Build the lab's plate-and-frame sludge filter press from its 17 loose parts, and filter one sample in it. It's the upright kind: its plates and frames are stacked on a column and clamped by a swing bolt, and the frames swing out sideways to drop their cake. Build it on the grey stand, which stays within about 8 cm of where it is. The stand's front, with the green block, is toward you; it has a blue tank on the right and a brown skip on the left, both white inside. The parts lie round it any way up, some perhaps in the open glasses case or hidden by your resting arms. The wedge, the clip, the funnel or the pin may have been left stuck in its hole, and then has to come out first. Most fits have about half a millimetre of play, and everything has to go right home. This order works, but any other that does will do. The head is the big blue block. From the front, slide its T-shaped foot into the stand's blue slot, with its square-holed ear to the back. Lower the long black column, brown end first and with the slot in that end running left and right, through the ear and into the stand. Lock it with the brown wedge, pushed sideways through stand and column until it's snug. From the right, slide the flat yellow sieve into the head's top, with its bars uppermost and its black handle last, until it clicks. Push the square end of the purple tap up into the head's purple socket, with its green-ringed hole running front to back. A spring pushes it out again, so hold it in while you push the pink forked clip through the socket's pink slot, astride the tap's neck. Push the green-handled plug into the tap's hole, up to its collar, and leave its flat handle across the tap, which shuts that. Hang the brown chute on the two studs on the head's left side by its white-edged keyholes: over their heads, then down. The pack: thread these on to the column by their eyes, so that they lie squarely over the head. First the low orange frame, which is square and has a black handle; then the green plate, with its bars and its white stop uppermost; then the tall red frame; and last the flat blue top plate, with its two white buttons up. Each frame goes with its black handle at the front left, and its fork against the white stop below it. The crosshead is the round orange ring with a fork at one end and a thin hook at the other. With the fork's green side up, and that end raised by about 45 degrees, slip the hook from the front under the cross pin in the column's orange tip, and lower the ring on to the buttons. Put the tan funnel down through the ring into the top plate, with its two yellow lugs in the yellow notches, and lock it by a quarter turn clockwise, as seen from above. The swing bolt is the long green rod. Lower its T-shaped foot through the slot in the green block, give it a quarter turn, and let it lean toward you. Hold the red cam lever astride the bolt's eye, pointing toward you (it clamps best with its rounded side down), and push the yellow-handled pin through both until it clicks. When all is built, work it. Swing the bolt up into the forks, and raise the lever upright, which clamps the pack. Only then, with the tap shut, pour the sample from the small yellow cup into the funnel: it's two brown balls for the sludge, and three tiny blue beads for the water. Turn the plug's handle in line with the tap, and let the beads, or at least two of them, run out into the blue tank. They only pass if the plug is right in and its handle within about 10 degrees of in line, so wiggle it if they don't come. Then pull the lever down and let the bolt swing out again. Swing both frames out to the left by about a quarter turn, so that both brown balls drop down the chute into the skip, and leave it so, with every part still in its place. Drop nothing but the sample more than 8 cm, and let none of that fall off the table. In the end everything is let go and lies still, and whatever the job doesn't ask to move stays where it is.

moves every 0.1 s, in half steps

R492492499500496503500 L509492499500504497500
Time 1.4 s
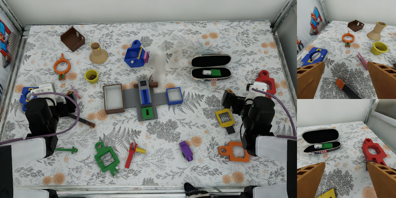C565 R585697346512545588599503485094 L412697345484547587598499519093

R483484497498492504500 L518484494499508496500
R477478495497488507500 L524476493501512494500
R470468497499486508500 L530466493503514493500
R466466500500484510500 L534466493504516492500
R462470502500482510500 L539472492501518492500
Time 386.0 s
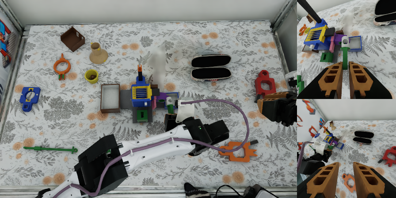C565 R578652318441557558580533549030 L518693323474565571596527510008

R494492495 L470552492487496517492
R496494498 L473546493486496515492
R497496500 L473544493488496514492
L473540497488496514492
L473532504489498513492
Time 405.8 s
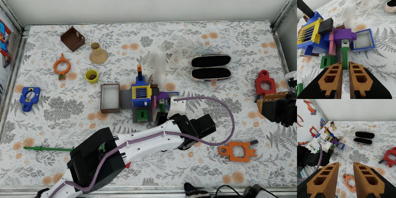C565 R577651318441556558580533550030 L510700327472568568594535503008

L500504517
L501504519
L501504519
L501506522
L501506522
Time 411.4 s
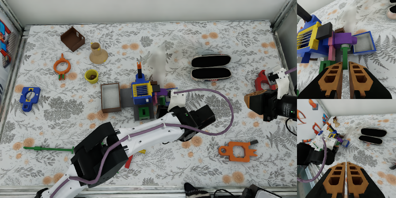C565 R567658323435560547575540553000 L511701333471567568594535505008

R467566560482500498500
R465564562483500497500
R464566563483500497500
R463564561483500497500
R461562562485498496500
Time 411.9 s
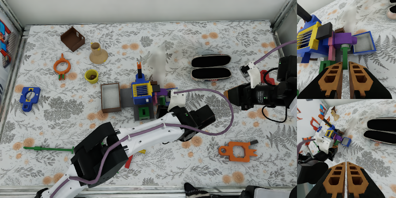C565 R558669331432565535572548551000 L511701333471567568594535505008

R460556565486498498500
R461548570490498497500
R461544572490498497500
R460544571490496497500
R458548569490496497500
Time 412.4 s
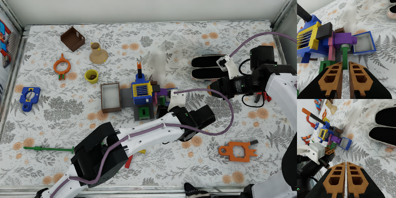C565 R549681341431569522569554547000 L511701333471567568594535505008

R456550566489494498500
R455552564487494499500
R455552564487494499500
R453556558484494499500 L496500498
R456554549482496498500
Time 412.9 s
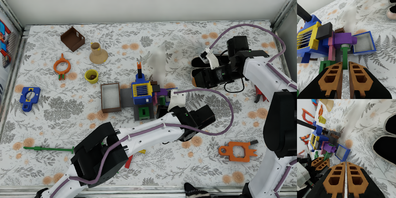C565 R538693355429570511566559547000 L511701333471567568594535505008

R460550541482496498500
R469544525482496498500
R476538515482498498500
R481534508482498498500
R485532506484498499500
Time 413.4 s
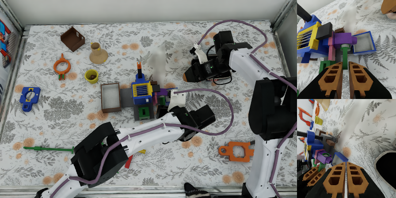C565 R532699362429570505564562545000 L511701333471567568594535505008

R485530503484498499500 L496500498
R487528499484498499500 L496500498
R487526499484498499500 L496500498
R486524498487498499500 L496500498
R488526497487498499500 L496500498
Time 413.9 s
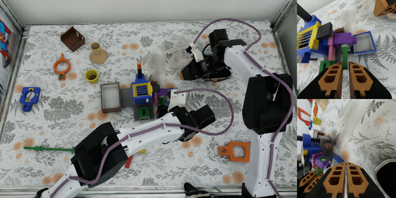C565 R529701365429571502564563544000 L511701333471567568594535505008

R489524495487498499500
R493520493487500499500 L496500498
R496518491488500501500
R497516490490500500500 L496500498
R497516490490500500500 L496500498
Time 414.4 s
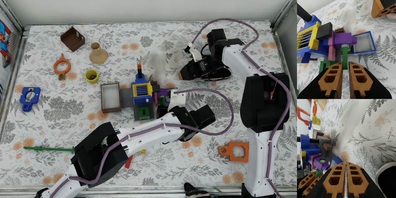C565 R529702365429571500564563544000 L511701333471567568594535505008

R497516490490500500500
R497514490490500500500 L496500498
R497508492493500500500 L496500498
R498502497 L496500498
L496500498
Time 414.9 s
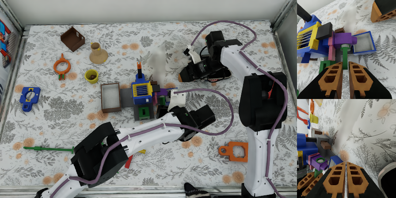C565 R528705364430571497564565541000 L511701333471567568594535505008

L496500498
L496500498
L496500498
hold
R492506499
R482512498 L496500498
R475518496
R470524497502500503500 L496500498
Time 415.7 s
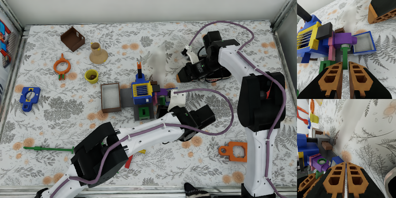C565 R526705363430571496564566540000 L511701333471567568594535505008

R470530497 L496500498
R476532497 L496500498
R482528503 L496500498
R491520501 L496500498
R498516497 L496500498
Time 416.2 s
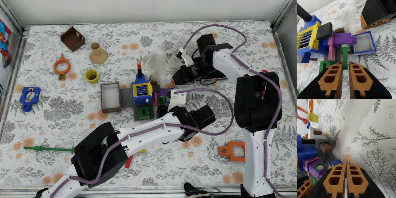C565 R522707362430571496564566540000 L511701333471567568594535505008

R501514492
R501508492
R499500496507500503500 L497500500
R499494496507498503500 L496500501
R500494493507498503500 L495498503
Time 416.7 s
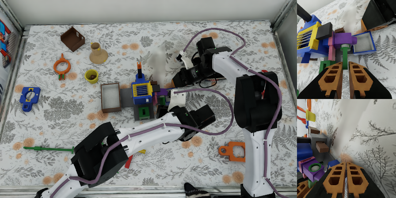C565 R522710361429571496564566539000 L511701333471567568594535505008

R501492492506498501500 L496498505
R502492489 L496498505
R503492488 L496498508
R502492486 L496498508
R503490483 L495498511
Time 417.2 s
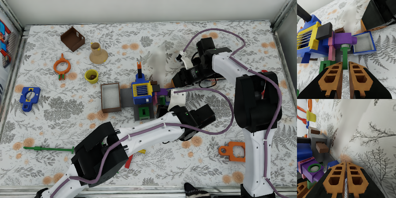C565 R522711361429570496563566540000 L511701333471567568594535505008

R504490482 L495498511
R504490482 L495498511
R504490482 L495498511
R504490482 L495498511
R504490482 L495498511
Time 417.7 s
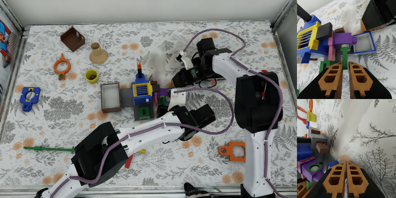C565 R522710361428570498563566541000 L511701333471568568594535505008

R504492482 L495498511
R504494485 L494498509
R503498488 L494498509
R503502488 L494498509
R503502488 L494498509
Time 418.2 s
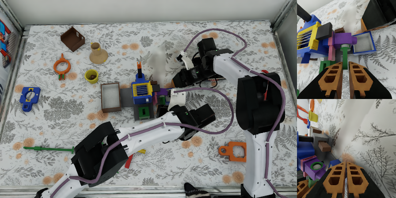C565 R522709361428570499563566542000 L511701334471568568594535505008

R503502488 L494500509
R503504490 L494498509
R503504490 L496498508
R503504490 L496498508
R503506490 L496498508
R503504490 L496498508
R501504492 L494498509
R501504492 L496498508
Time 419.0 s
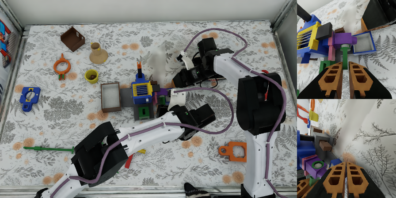C565 R522709360428570498563565543000 L511701334471568568594535505008

R503506493 L496498508
R503506493 L496498508
R503506493 L496498508
R501506494 L494498509
R501506494 L496498508
R501506494 L496498508
R501506494 L496498508
R503506493 L497500510500496500492
R503506493 L497500510
R501506492 L498500511500492500492
R501506492 L498500511499492498492
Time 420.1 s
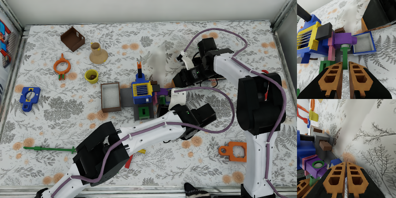C565 R522709360428570498563565543000 L511701334470568567593535506008

R501506492 L498500511499492498492
R501506492 L498500511500490497492
R500506490 L497502512502492499492
R500508490 L495502511501494502492
R500508490 L497502502
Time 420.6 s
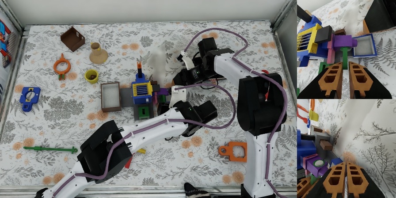C565 R522708360429570498563565543000 L511701336468568566593536509008

R500510490 L497502502499496506492
R500510490 L495502503499498506492
R500512490 L495500503500498507492
R500512490 L496500505501498502492
R500514490 L496500505502498499492
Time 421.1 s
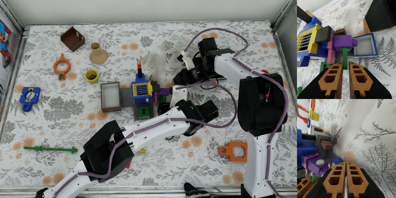C565 R522708360429570499563565543000 L511701336465568565592538509008

R500514490 L496502505504498495492
R500514490 L496502508503498493492
R499514488 L496502508503498490492
R499514488 L496502508503498488492
R501514487 L497500507502498486492
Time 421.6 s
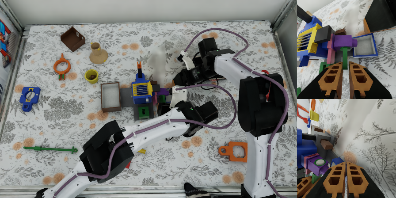C565 R522708360429570499563565543000 L511701336466567566592538509008

R501514487493500500500 L497500507499498488492
R501514487493500500500 L497500507499498491492
R499514488493502500500 L497500507499498491492
R499514488493500500500 L497500507499498491492
R499514488493500500500 L497500507499498491492
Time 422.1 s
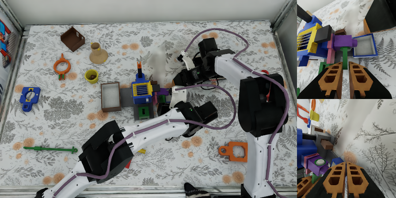C565 R522707360429570500563564544000 L511701336466567566592537510008

R499514488493500500500 L497500507499498491492
R499514488493500500500 L497500507499498491492
R499514488493500500500 L497500507499498491492
R501514487493500500500 L497500507499498491492
R499514488493500500500 L497500507499498491492
R499514488493500500500 L497500507499498491492
R499514488493500500500 L497500507499498491492
R501510492496500501500 L498502504499498496514
R502506496497500500500 L498504501499498498507
R502504499500500500500 L496504501497498500505
R502504506 L496508481492502506500
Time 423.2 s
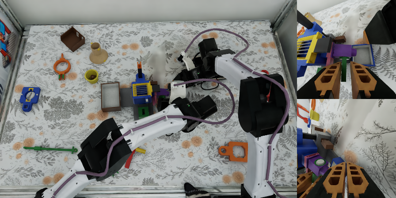C565 R522707359429570499563565543000 L512700340468565569594531513015

R503504508 L492516469488504511500
R501504509 L491518467488504511500
R507498513 L495514462487504509500
R514492517 L497508458487504509500
R529476516 L498502452487504509500
R544460520 L500494448489502508500
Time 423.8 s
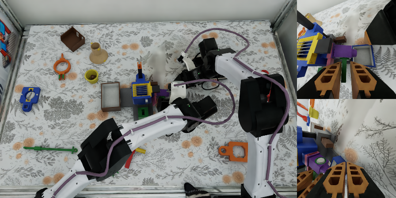C565 R523707357430571496563565543000 L512699340468565569594533513015

R549446517507502503500 L505482442490502507500
R555436515512504503500 L511470436490502507500
R543428494522510499540 L500458438491504504522
R528422485536512499540 L484452443489504505522
R514424500543514499540 L472458451489504505512
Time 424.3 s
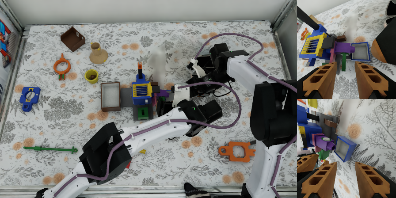C565 R532700342432573489567567534043 L513696335467565568593534512036

R500426527559520497523 L457434457490504503500
R487438537567524494516 L449408463492508499500
R480446534567524494505 L448400466492510496500
R472442550570526494500 L443402475493512493500
R470438568572528498500 L439414487491514491500
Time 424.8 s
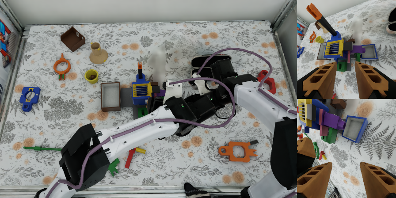C565 R531696328439579501574556536062 L506684333469565569593535509036

R468438569572530498500 L434426493491516491500
R471438580566526502500 L456444490491514491500
R466434583567528504500 L463450492491518487500
R462432584570530504500 L460456496490522485500
R454432570571530503500 L447456498487524485500
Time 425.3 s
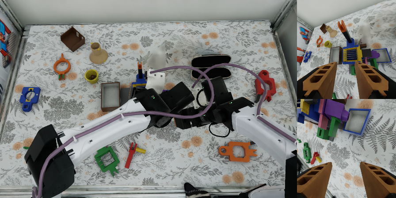C565 R528698320451585520583540538062 L490674337472566569593536504037

R458424579566526510500 L462456498490520483500
R454418587568530513500 L468456503492522481500
R450418585568532513500 L467468506492526481500
R441420572571532510500 L457472509490530483500
R443412578566528517500 L472472505492526481500
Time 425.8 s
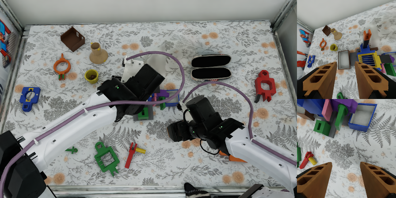C565 R524700314461586533589526539062 L478668343477569569594533499037

R443410585567532521500 L475470510495528479500
R439410583568536523500 L480476514495532479500
R428412571570536522500 L470482517494534477500
R431408572563530526500 L482480513495530479500
R430412577563534529500 L486478515498532477500
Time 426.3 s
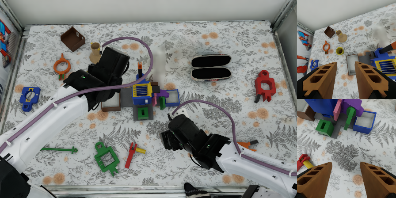C565 R519701312472581552593508536062 L462666351483572568595529493037

R426424575563536529500 L490480520500536476500
R417436562563536526500 L481484526499538474500
R421432559555530529500 L491480519501532477500
R421432564556534534500 L498480521503534476500
R411434568557536535500 L502484523503536476500
